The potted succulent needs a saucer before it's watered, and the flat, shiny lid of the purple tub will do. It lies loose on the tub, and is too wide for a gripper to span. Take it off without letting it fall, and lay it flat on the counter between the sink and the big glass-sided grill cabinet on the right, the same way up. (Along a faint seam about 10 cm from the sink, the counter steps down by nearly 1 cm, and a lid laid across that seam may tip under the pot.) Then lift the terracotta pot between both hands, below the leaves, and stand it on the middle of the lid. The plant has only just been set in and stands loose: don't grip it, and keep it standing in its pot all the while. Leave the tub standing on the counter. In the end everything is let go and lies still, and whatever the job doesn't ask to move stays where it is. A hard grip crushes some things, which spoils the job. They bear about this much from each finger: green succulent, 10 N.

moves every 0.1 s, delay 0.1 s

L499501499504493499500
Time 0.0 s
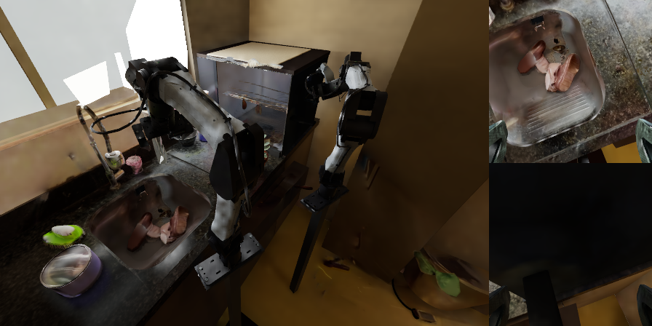C538 R577593484449555567580501560098 L442593388475588539582498557098

L498501497507486499500
L496502493511480498494
L493498490514477500494
L489499484515475500494
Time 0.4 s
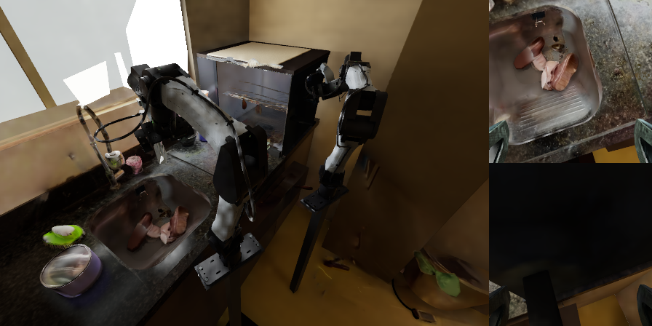C538 R577593484449555567580501560098 L442596386472587540574492567093

L485500482516474500500
L482504479516474500500
L481506477516475500500
L479508476517476500494
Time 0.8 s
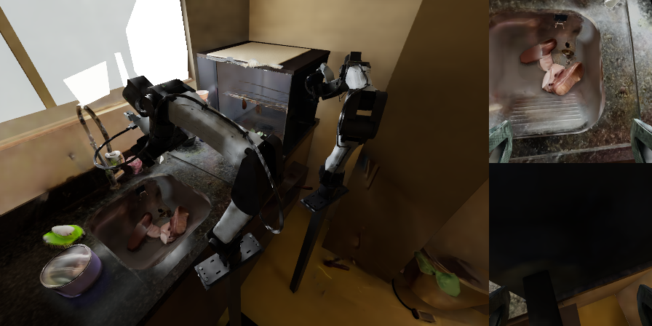C538 R577593484449555567580501560098 L438599379463583541556484582090

L479507476517477500494
L479508477517478501494
L479508478517479501500
L479509478517479502500
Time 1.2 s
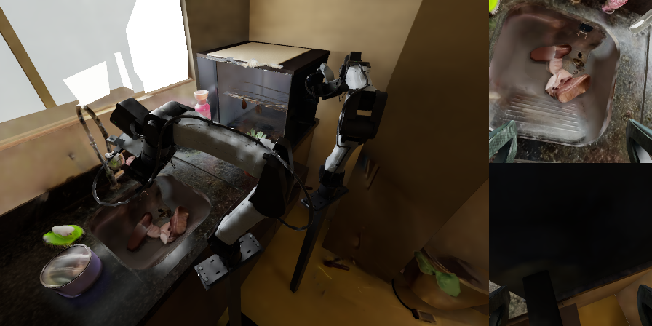C538 R577593484449555567580501560098 L432606367453579540528471591082

L478509478516479502500
L478510478516479503494
L477510478516479503494
L477511478516479503494
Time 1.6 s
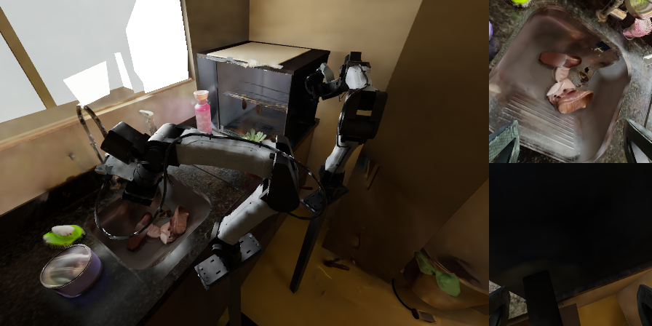C538 R577593484449555567580501560098 L426614358445575537505459591076

L476510478516479503500
L476510478515478504500
L476511478515478504500
L475513478515478504494
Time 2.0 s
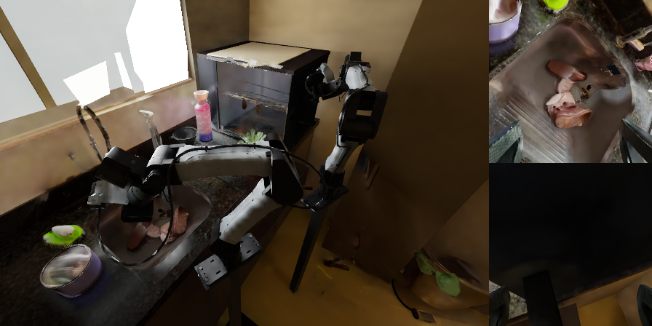C538 R577593484449555567580501560098 L421622349439572532483448584073

L474513477515477504494
L474515478515477504494
L474516478514477503500
L473517477514476503500
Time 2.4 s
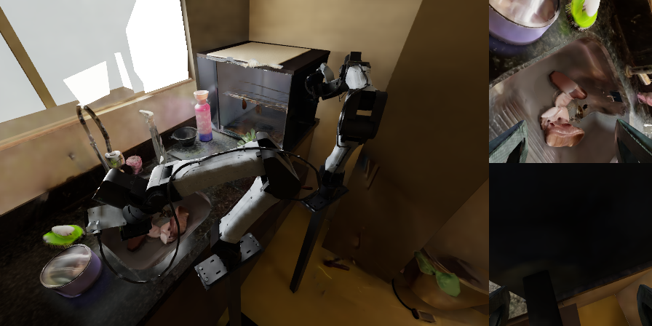C538 R577593484449555567580501560098 L416629343434570527466440572066

L473517476513475504500
L473518475513474504500
L474518475512474504500
L478507481508480505500
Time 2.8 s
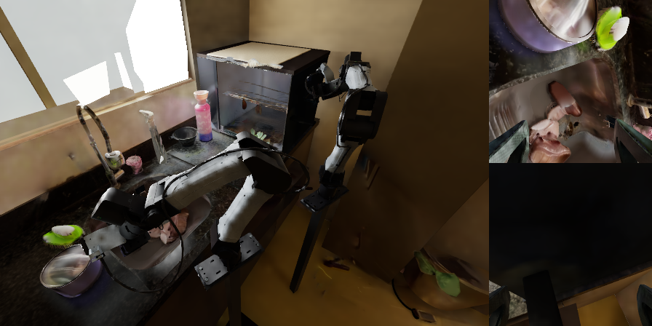C538 R577593484449555567580501560098 L411639338431569520449433554065

L480505482508480505500
L481504483508481505500
L484507485507482503500
L487508487508482502500
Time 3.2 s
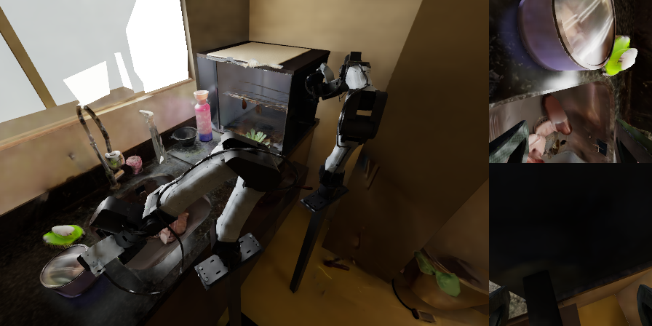C538 R577593484449555567580501560098 L406645333428568513440429536065

L488505488507482503500
L489504489507483503500
L491503491505486502500
L492502492506486502500
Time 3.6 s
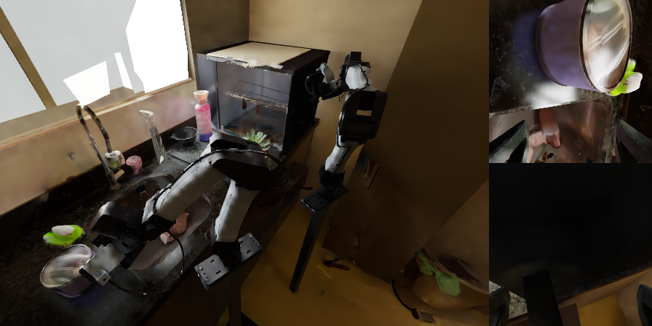C538 R577593484449555567580501560098 L404648330427568506435427524065

L492502493506485502500
L493504493507483501500
L495504494509480500500
L496503493511477500500
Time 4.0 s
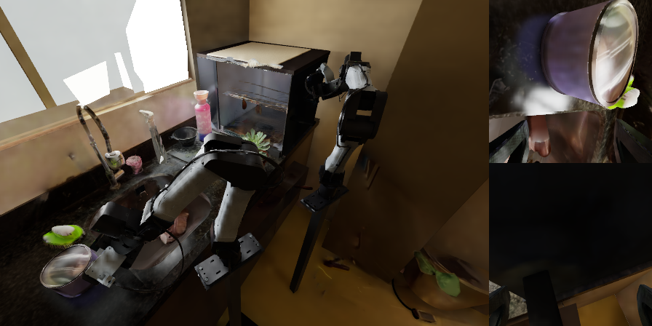C538 R577593484449555567580501560098 L403650329427568500432427508065

L496501494508481500500
L497499494505487501500
L497497494502492501500
L496496495501495502500
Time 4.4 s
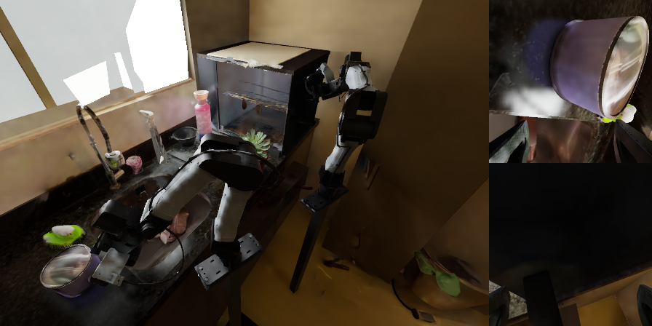C538 R577593484449555567580501560098 L403651329428569495431428494065

L496496496500496502500
L496496497500497502500
L497496497
L497497499
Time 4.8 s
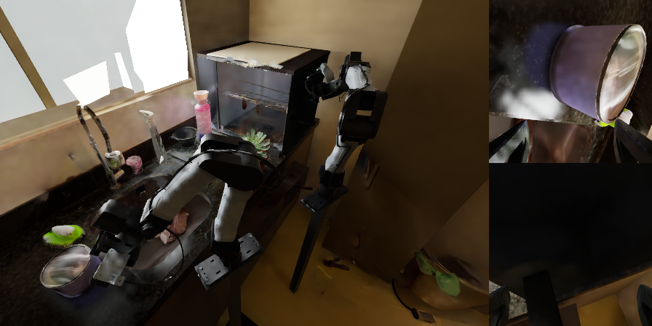C538 R577593484449555567580501560098 L402651328427569493432427492065

L498498500
L498498500
L498498500
L498498500
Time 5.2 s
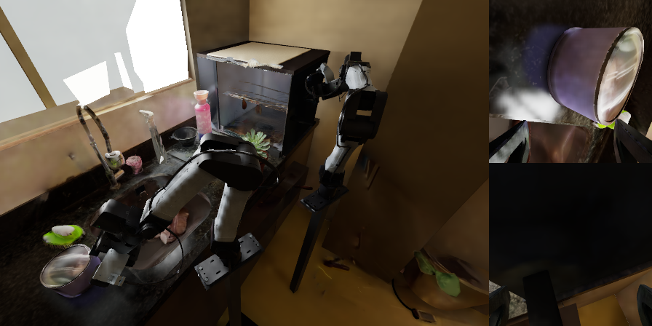C538 R577593484449555567580501560098 L402651327427568493432427492065

L499498500
L499498500
L499498500
L499498500
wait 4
L496501500
L491501499
L481502497
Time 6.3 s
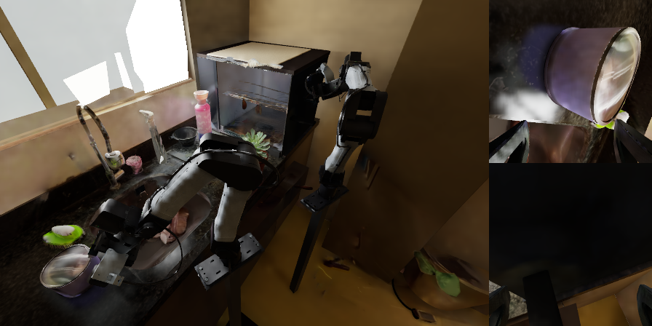C538 R577593484449555567580501560098 L401650327427568493432427492065

L475503496
L475509496
L479514498
L488517499
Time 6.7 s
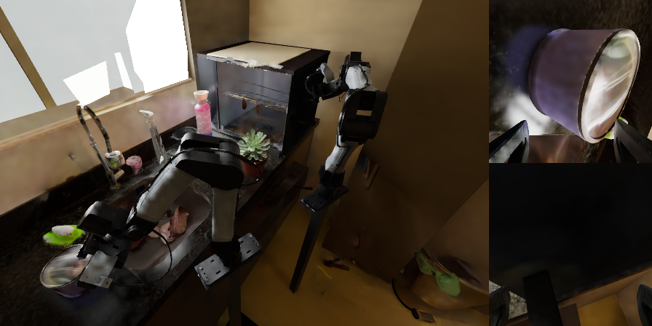C538 R577593484449555567580501560098 L394653327428569493432428492065

L493517499
L496511500
L499510500500500501500
L505509500499500503493
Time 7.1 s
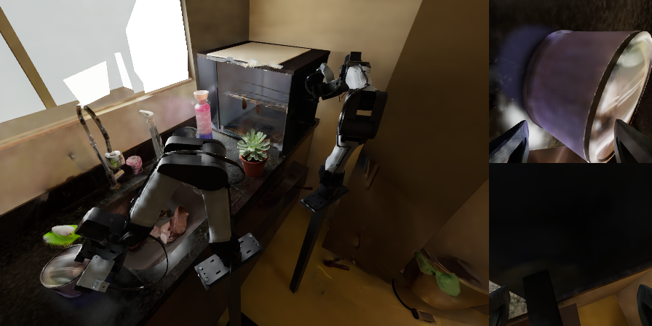C538 R577593484449555567580501560098 L391656326426567493433426492065

L509508501499500505493
L511507501499500509488
L509504500499500512491
L510502500498500514485
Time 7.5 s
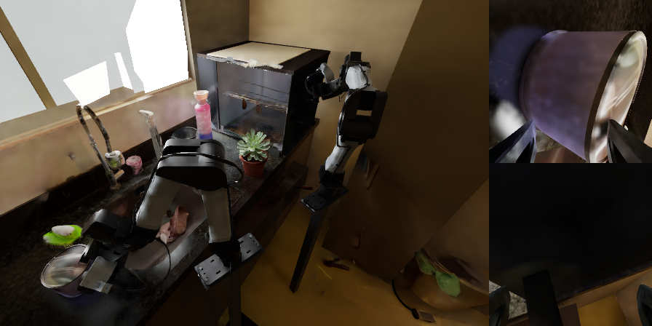C538 R577593484449555567580501560098 L391656326421561492439421493053

L510502501498500516490
L508500501498500518483
L508499500498500520488
L509497500497500522480
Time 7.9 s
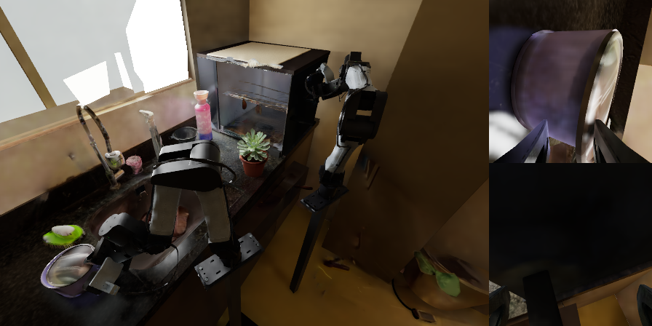C538 R577593484449555567580501560098 L392654326410542491458409495029

L511496501497500523486
L511496501498500516486
L511496501499500508492
L510496500500500502487
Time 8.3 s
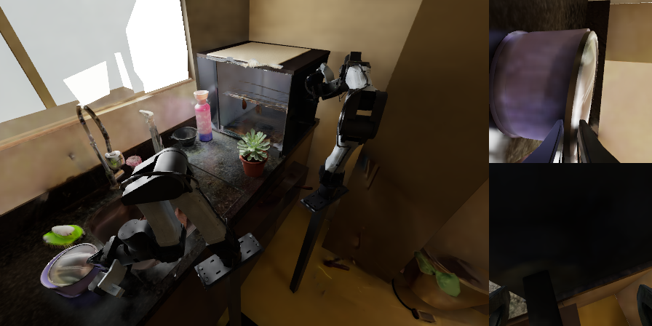C538 R577593484449555567580501560098 L393652327403522490478402497009

L508497500500500499491
L509501501500500496495
L510497501500500496495
L511488501500500497495
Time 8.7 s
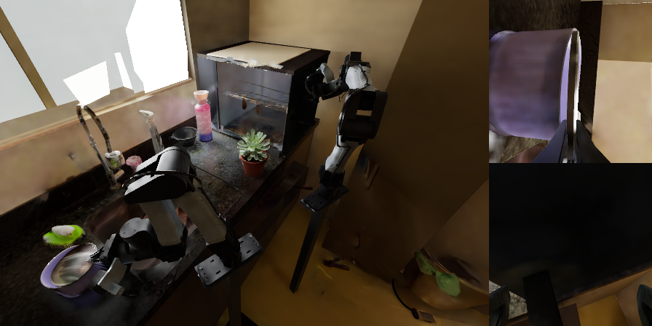C538 R577593484449555567580501560098 L393649327403521490480402497005

L512481500
L512483500
L512491501500500496495
L510506501501500493495
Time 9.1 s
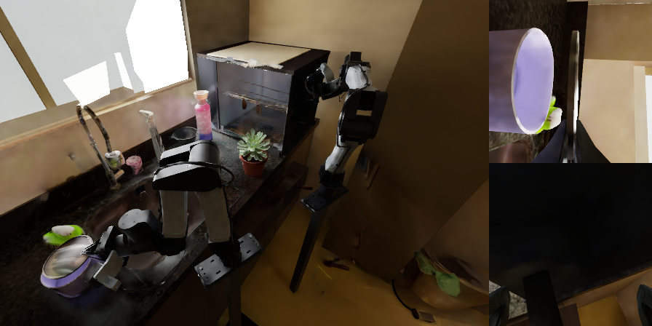C538 R577593484449555567580501560098 L394639327402517490484401497005

L508513501501500493495
L507512500500500495495
L506507500
L505504500
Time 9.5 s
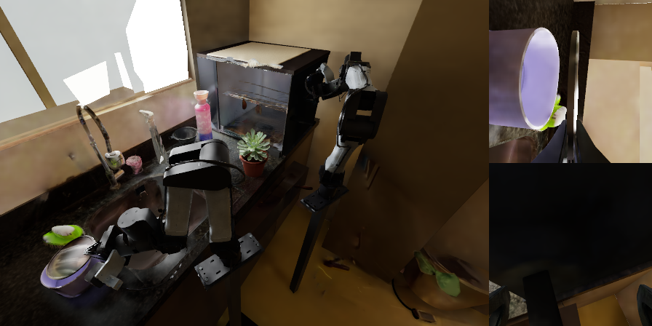C538 R577593484449555567580501560098 L395641327403521490479402497005

L505504500
L505503500
L504502500
L502499500
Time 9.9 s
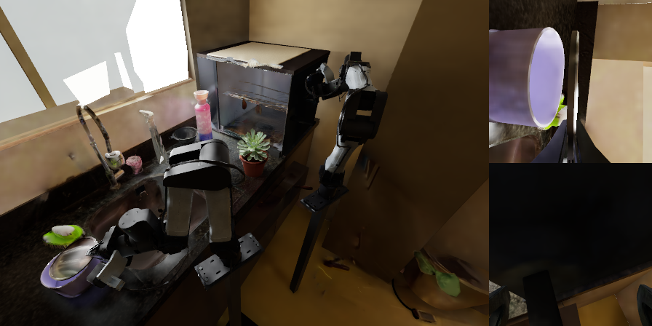C538 R577593484449555567580501560098 L396642327403523490477403497005

L500498500
L500498500
hold
hold
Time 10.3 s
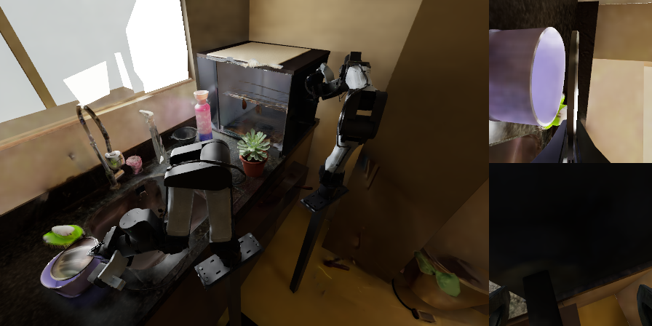C538 R577593484449555567580501560098 L396642327403523490477403497005

L500498505500502500495
L501497511499505500495
L504496526499511499495
L506498538498517498495
L506502536499516497495
L508505538499516496495
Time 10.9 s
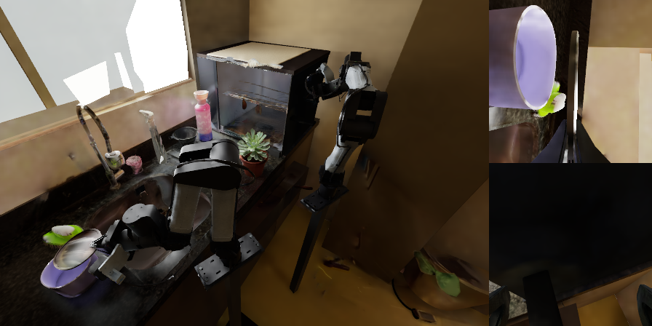C538 R577593484449555567580501560098 L397638334402520500480402501005

L511506541498515495495
L513505548498517495495
L511504537498514496495
L512507534498513495495
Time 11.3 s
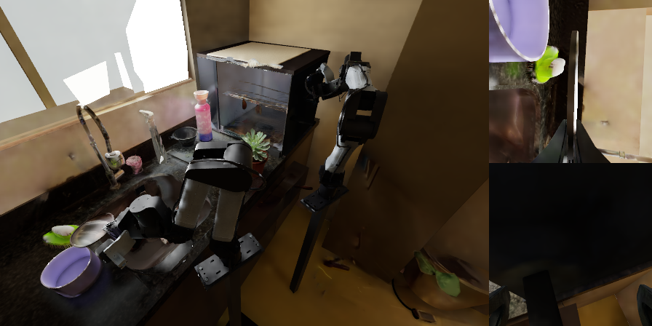C538 R577593484449555567580501560098 L400637346403521514479402505005

L515509537498513494495
L518507545498516494495
L515506535498513495495
L515508532498512495495
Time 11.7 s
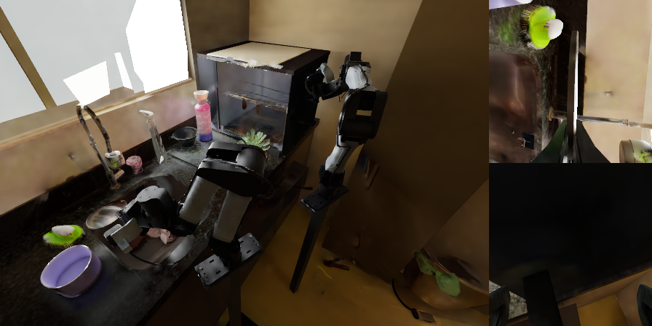C538 R577593484449555567580501560098 L404637358407523527479403509005

L517510535497513495495
L521509542497515495495
L517507532497512496495
L518507530497512496495
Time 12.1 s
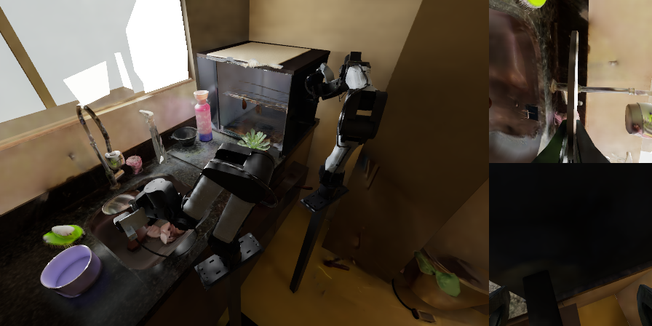C538 R577593484449555567580501560098 L409637369412526540478403514005

L519508533497513496495
L523507540497515496495
L518505532498512496495
L517504530498511497495
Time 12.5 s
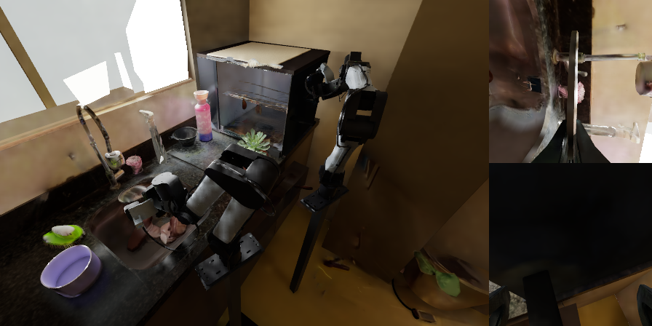C538 R577593484449555567580501560098 L416638380420529552479404520005

L518502532498512498495
L522500539498514498495
L516499531498511498495
L514498531498510499495
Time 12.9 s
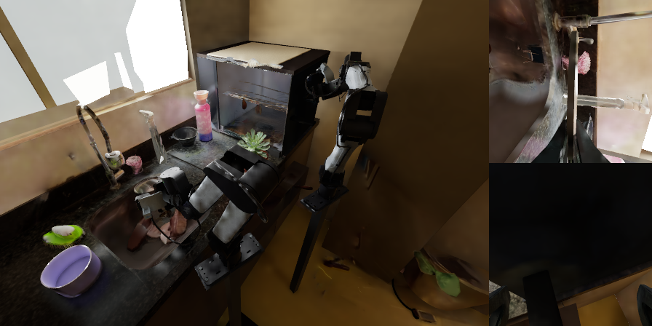C538 R577593484449555567580501560098 L424640392430532564480405525005

L516499533498511499495
L521501539498514498495
L516501530498511498495
L516500530498511499495
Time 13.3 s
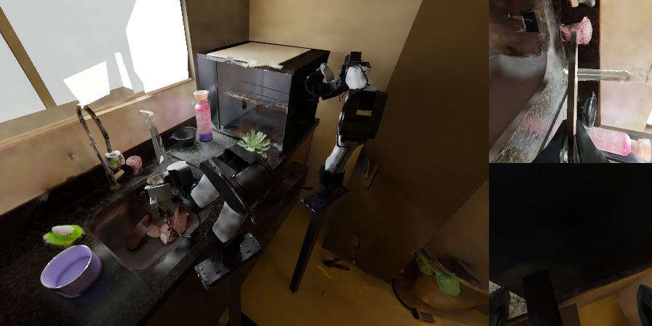C538 R577593484449555567580501560098 L430640400438533571482406528005

L519501533498512499495
L525502540498515498495
L519501532498512498495
L519500532499512499495
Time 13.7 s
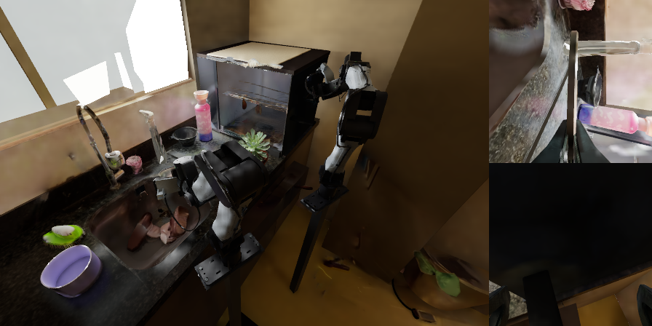C538 R577593484449555567580501560098 L437641410448536578484407533005

L522502533498513499495
L528504539498515498495
L522501532499513499495
L522501531500513499495
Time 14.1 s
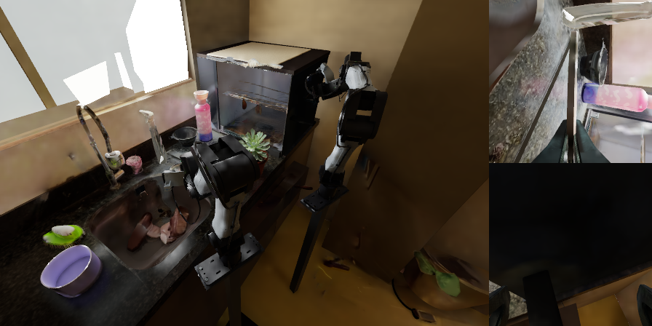C538 R577593484449555567580501560098 L445643419460539583487408537005

L524503533499513499495
L530503539499516499495
L524500533500513499495
L524501531501513499495
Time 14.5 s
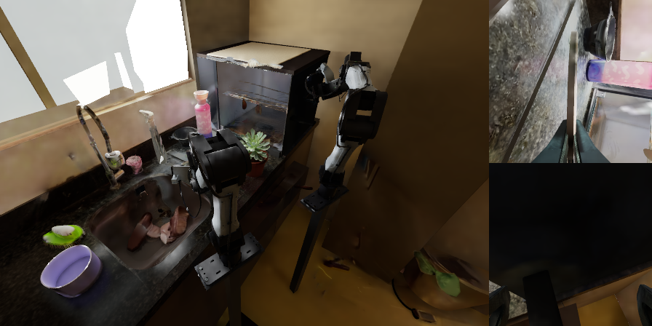C538 R577593484449555567580501560098 L454645429474541587492409541005

L527504531500514499495
L533507536500517499495
L526504530501514499495
L526505529501515499495
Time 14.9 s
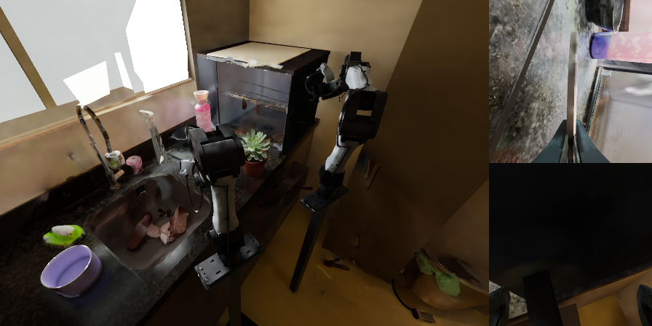C538 R577593484449555567580501560098 L461648436485543589495410543005

L528507530501516499495
L529508530501517499495
L531513528500518498495
L530516526500519498495
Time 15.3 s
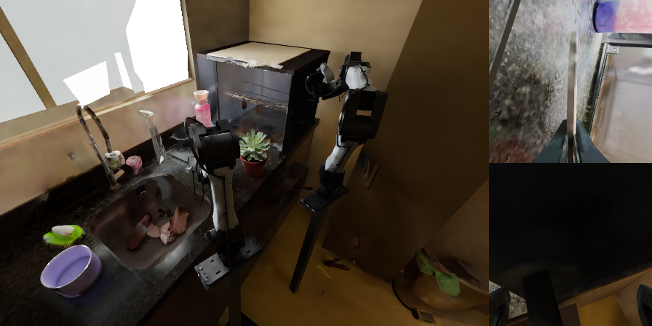C538 R577593484449555567580501560098 L468652443498544590500410544005

L526519522500518498495
L522520517501517499495
L516514511501513499495
L511509509502511499495
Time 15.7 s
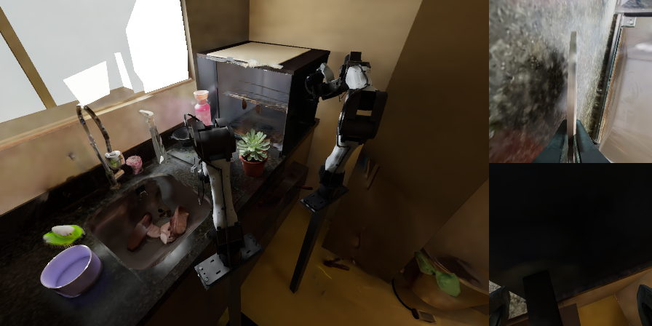C538 R577593484449555567580501560098 L475659448514546588505411546005

L507506507497507500514
L506508505491505501506
L505512502485503502516
L503515498481502503509
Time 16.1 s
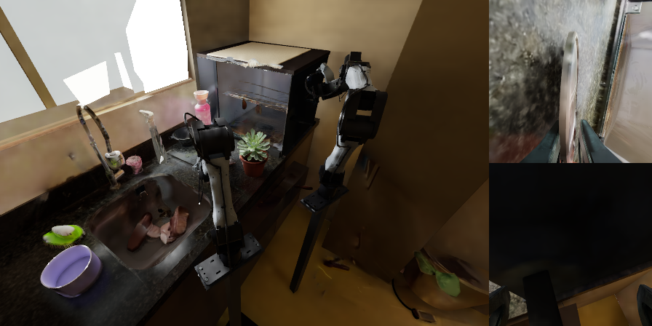C538 R577593484449555567580501560098 L476660450518548586508412547015

L503514495479501504519
L502512494478501504513
L501510490482501503511
L500509485486500502500
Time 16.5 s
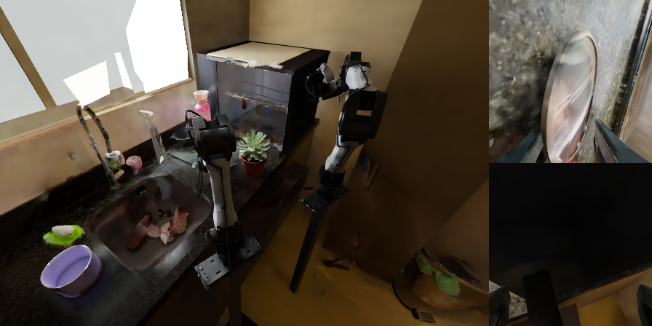C538 R577593484449555567580501560098 L476662450517563576512422562037

L500506481490500501500
L499502481494500500500
L499495479501504504505
L499491477506509507505
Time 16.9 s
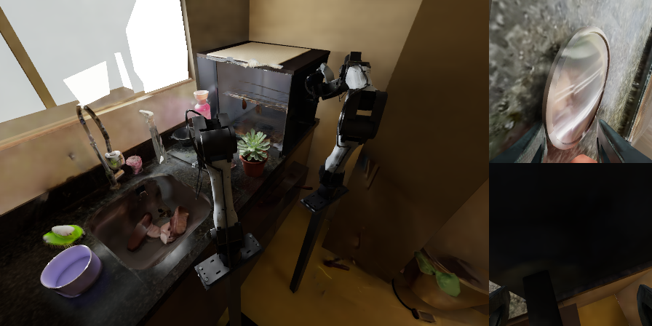C538 R577593484449555567580501560098 L476662445516567572515426565041

L497484477511512510506
L498477481515515512500
L500476487517516513506
L502478490518517513500
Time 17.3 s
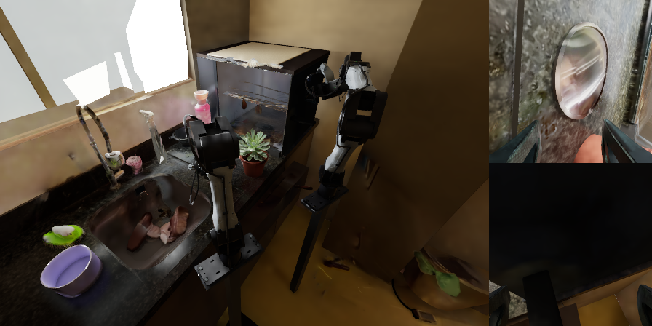C538 R577593484449555567580501560098 L474659438517562577527422557048

L504485496513514509500
L505491499508510505500
L505493502505506502500
L504495502503504501500
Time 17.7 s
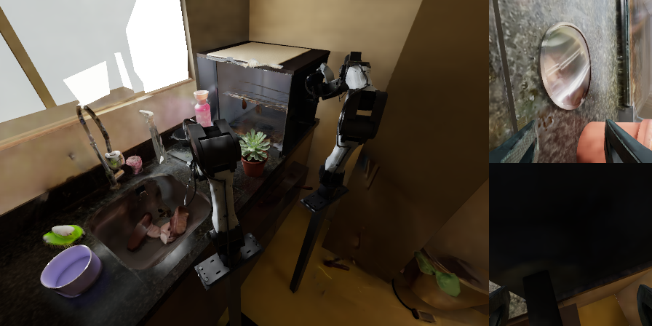C538 R577593484449555567580501560098 L474655436521554582540419543051

L503497501502502500500
L502499500
hold
hold
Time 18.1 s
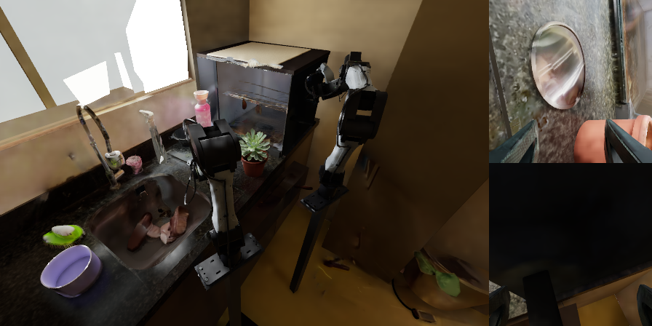C538 R577593484449555567580501560098 L475654436522553582541419541051

hold
hold
R498500496500499500494 L501499499503506504500
R496500492500498501494 L502498499507512509500
R489500481501494502490 L504497497511517512500
